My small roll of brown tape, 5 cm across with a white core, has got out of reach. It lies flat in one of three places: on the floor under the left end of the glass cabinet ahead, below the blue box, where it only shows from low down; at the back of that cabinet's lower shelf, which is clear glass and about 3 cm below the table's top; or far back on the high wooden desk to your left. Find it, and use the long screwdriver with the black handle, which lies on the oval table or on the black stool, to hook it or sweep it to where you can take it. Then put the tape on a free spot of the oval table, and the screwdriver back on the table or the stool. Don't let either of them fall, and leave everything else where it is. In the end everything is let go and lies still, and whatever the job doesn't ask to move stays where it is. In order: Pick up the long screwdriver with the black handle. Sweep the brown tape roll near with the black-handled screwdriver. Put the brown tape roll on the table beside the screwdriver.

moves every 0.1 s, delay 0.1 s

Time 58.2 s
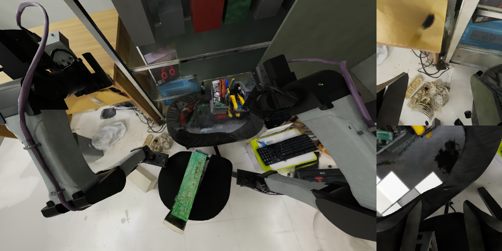C569 R560610302524586545583506445051 L404574327474552582596501529078

L455478506505486503500
L466478505505490503500
L465477506506489504500
L462477507506488504500
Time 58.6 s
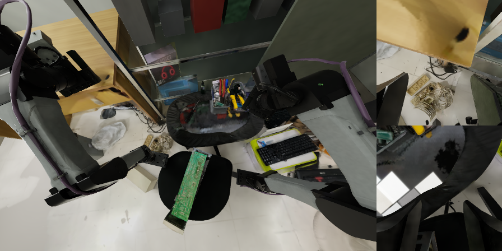C569 R560610302524586545583506445051 L391573328464553576590501543078

L454476507506486505500
L462477507506488505500
L460479509507489505500
L457478512507489506500
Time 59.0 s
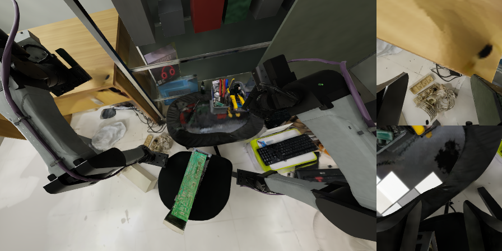C569 R560610302524586545583506445051 L380574329456555571585501552078

L449476514508488507500
L447478519508490507500
L447480520508491507500
L448479522508492508500
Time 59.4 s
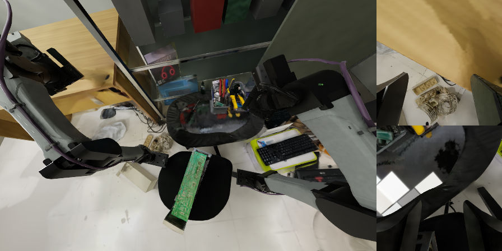C569 R560610302524586545583506445051 L366575332449557565579501561078

L458478520508494508500
L458478520508495508500
L455478520508495508500
L449479522508494508500
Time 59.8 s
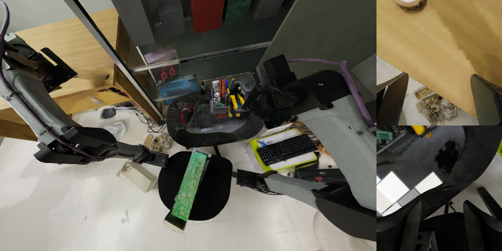C569 R560610302524586545583506445051 L355577337446557563576501565078

L456481520507495508500
L461482518506496508500
L465480515507497508500
L466478514507497508500
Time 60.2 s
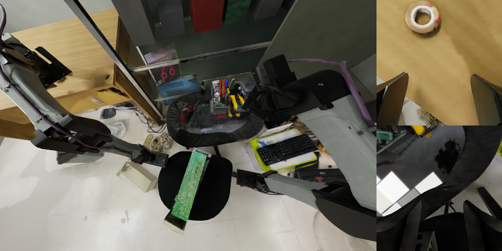C569 R560610302524586545583506445051 L345578342444556561574501568078

L469480512506497508500
L473482512506497507500
L477482510505498507500
L478482508505497507500
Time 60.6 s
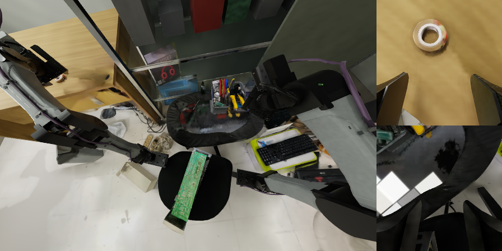C569 R560610302524586545583506445051 L340578344443555560573501569078

L479483507505497506500
L480485506505497506500
L480486506504497506500
L481487505504497505500
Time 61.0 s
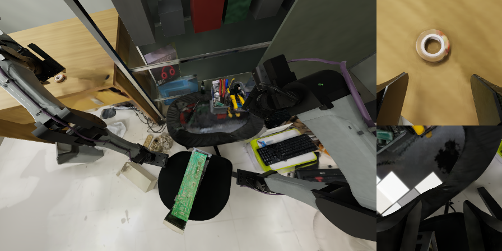C569 R560610302524586545583506445051 L337578346442554560572501569078

L483485505504498506500
L485486503504498505500
L488486502504498505500
L489486502504498505500
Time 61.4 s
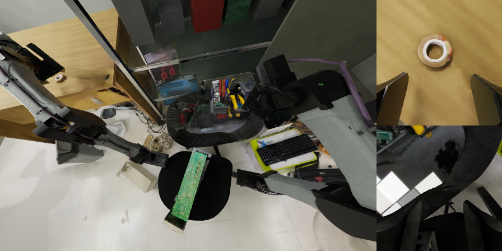C569 R560610302524586545583506445051 L335578347441554560572501570078

L489487502504498505500
L489487502504498505500
L490487503504498505500
L491488503503499504500
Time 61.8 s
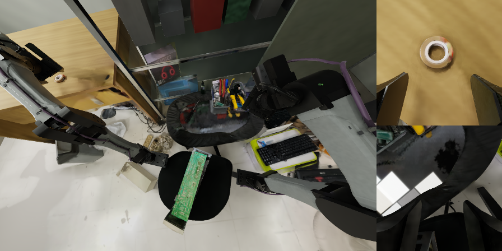C569 R560610302524586545583506445051 L334576346440552560571501570078

L494492503502499503500
L496496501
hold
hold
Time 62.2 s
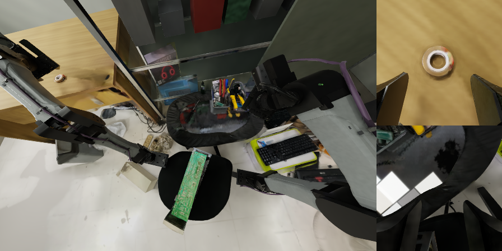C569 R560610302524586545583506445051 L333574348438549562571501570078

L500502499
L500502499
L500502499
L500502499
L500502499
L500502499
L500502499
hold
L498504501
L495507503
L489513507498500498500
L485519511498500498500
L486517510498500498500
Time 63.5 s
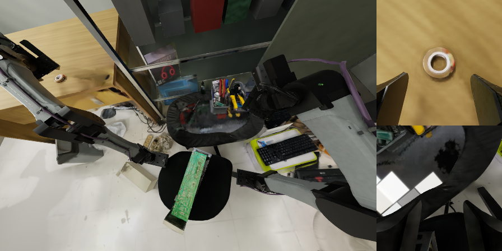C569 R560610302524586545583506445051 L331576348438550561571501571078

L490512508
L493504506501500500500
L493502506
L493504506
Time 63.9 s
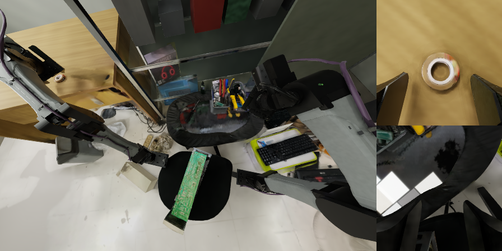C569 R560610302524586545583506445051 L328581351439553559571501571078

L494507505
L495508504
L496510504
L498505502
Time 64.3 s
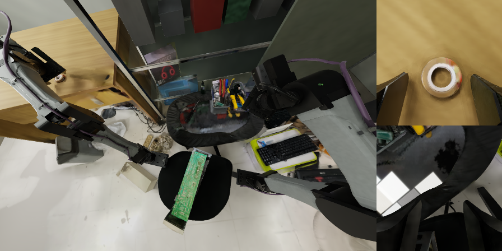C569 R560610302524586545583506445051 L326585352440554559571501571078

L499500502
L501501500
L503501499
L504501497
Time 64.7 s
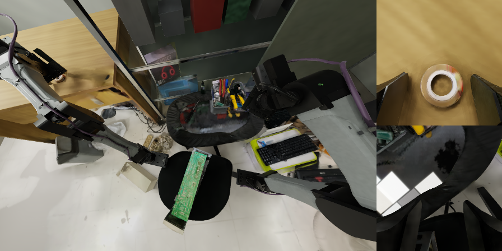C569 R560610302524586545583506445051 L325585353439551560571501571078

L506501496499501498460
L506502495499501498460
L506501495499501498460
L506501495499500498460
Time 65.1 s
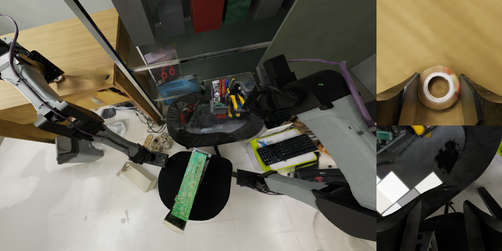C569 R560610302524586545583506445051 L325585354438551560571501571049

L506501495498500498460
L506502495498500498460
L506501495
L505501496
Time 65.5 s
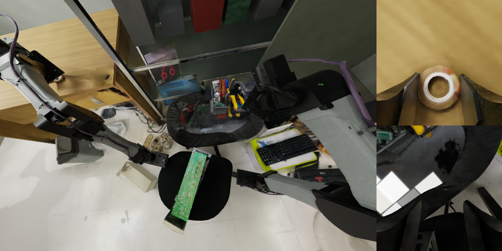C569 R560610302524586545583506445051 L325585353438551560571501571049

L504502496
L503501498
L502501499
hold
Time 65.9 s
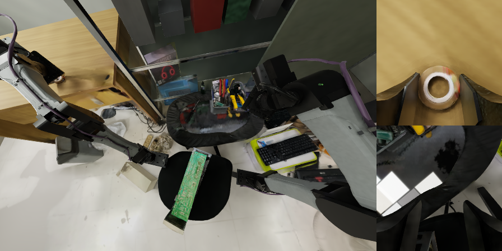C569 R560610302524586545583506445051 L326585352439552560571501571049

hold
L502497499
L504493497
L507484495
L508476495
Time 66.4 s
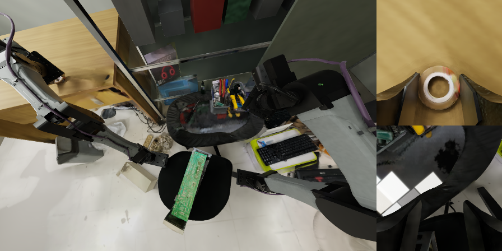C569 R560610302524586545583506445051 L328585350441555558571501571049

L515469492503501503490
L522471491503502503490
L522478492503502502490
L529476491504503503490
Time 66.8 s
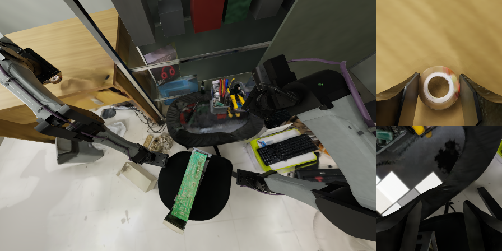C569 R560610302524586545583506445051 L333579345441557557571501571049

L533477490504504504490
L539479490504505504490
L530480497505504505490
L529481498505504505490
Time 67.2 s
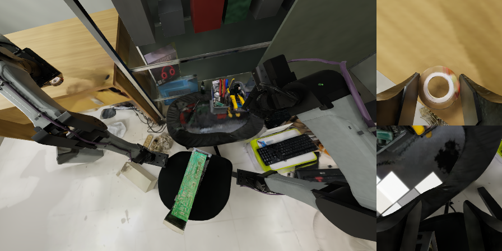C569 R560610302524586545583506445051 L345575338443558559572501569049

L530483497505504505490
L534486495505505504490
L538483493505505504490
L538481492506505505490
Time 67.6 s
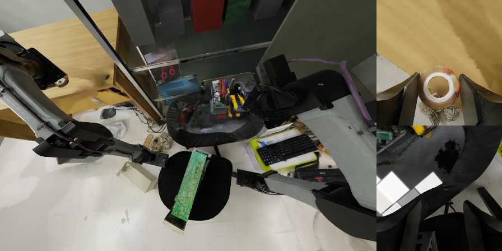C569 R560610302524586545583506445051 L355574334446558561575501566049

L539483493506505504490
L528488497505504503490
L528490499504505503490
L531494501504506502490
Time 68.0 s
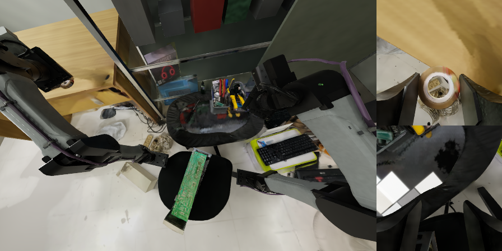C569 R560610302524586545583506445051 L368570329448555565579502561049

L538497501504509502490
L528493502505506502490
L528492502506508502490
L531495505505510502490
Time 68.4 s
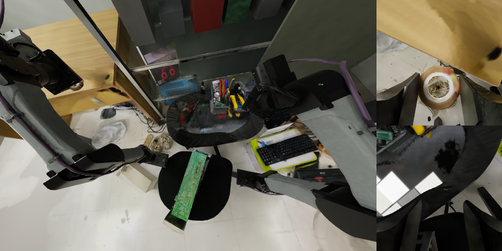C569 R560610302524586545583506445051 L380571326454556569584502554049

L537499506504512501490
L541498506505513501490
L541497505506513502490
L543498505506514501490
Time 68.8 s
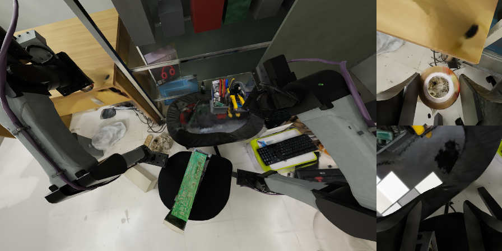C569 R560610302524586545583506445051 L392573325463557574590502543049

L530496507506510501490
L528497508506509501490
L531501510505509500490
L540503510505512500490
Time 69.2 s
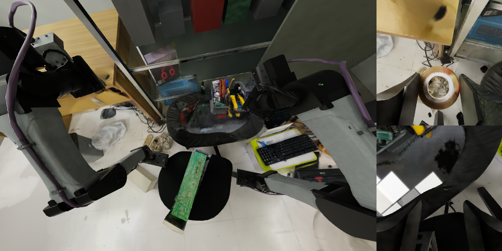C569 R560610302524586545583506445051 L406575323476557579596503527049

L527497510506508500490
L525501512507507499490
L527506516507508499490
L534511519507511499490
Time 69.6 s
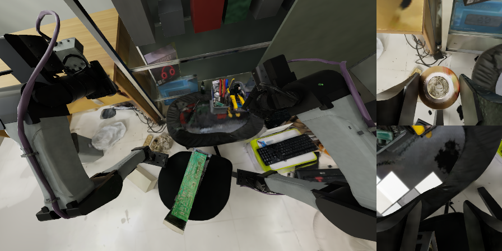C569 R560610302524586545583506445051 L415579322485558580599503516049

L534509525510512499490
L532508528512511498490
L532509529513511497490
L525499528513508497490
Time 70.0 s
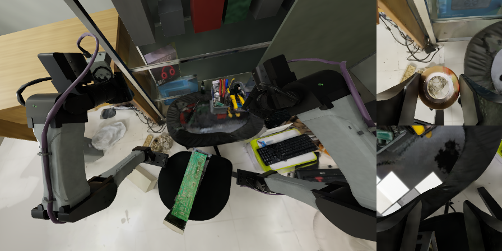C569 R560610302524586545583506445051 L427591323499562578600504499049

L526499526514508496490
L530501525514510496490
L536510523513512496490
L532504522513510495490
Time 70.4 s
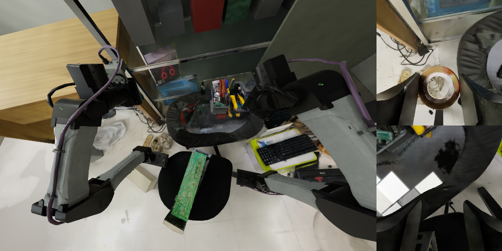C569 R560610302524586545583506445051 L434599325507562578599504488049

L532503521513510495490
L534504519514511494490
L538510516513513494490
L533504516512511494490
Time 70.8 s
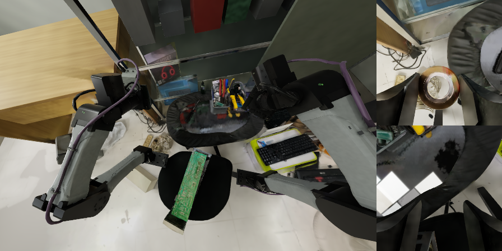C569 R560610302524586545583506445051 L441609324515562577597504478049

L533504518512511493490
L535507519513511493490
L536512517512512493490
L535515518512511493490
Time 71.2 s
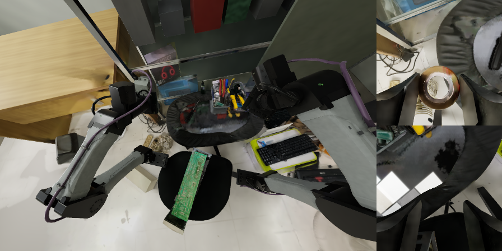C569 R560610302524586545583506445051 L448619324522563574595503469049

L532513523513509493490
L532514525513509493490
L531515527513508493490
L531518528513508493490
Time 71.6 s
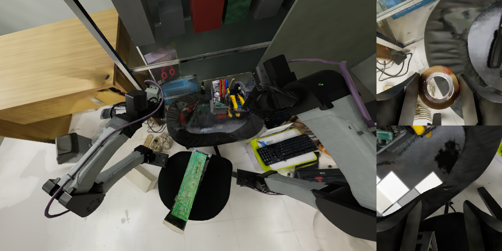C569 R560610302524586545583506445051 L452630325527563573593503464049

L531518528512508493490
L531517529513508492490
L532516530513508492490
L531511528514508492490
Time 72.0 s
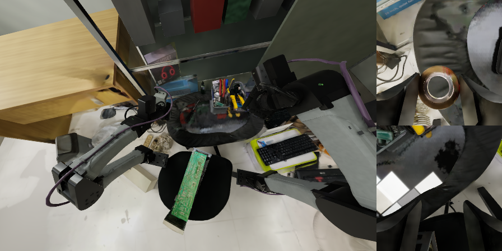C569 R560610302524586545583506445051 L456645329530564571591502460049

L531510527514508492490
L530507526514508491490
L528506525513507492490
L526499522513506492490
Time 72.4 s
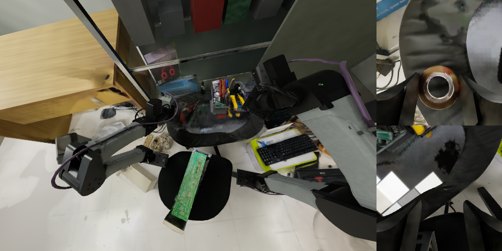C569 R560610302524586545583506445051 L460656332533563570590502456049

L524494520513506492490
L522494517513505492490
L520496515511505493490
L519497513510505494490
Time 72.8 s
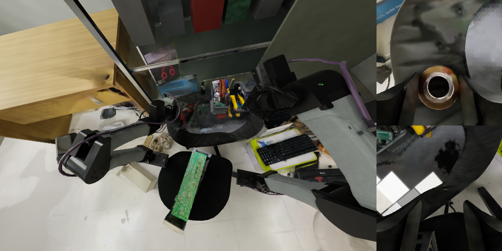C569 R560610302524586545583506445051 L462659334535561571589502455049

L518493512510505494490
L517493511509505494490
L515496508508504495490
L514498507507504495490
